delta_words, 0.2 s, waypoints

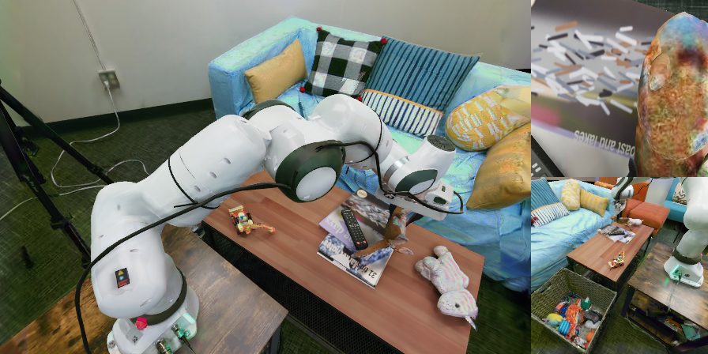R 441 798 523, 0 100 -1, 87 0 -49, 48. Camera 903, 0 74 67, 100 0 0

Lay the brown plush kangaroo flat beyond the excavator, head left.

R left 80 up 10 away 50 tipaway 1 ccw 20 close 42
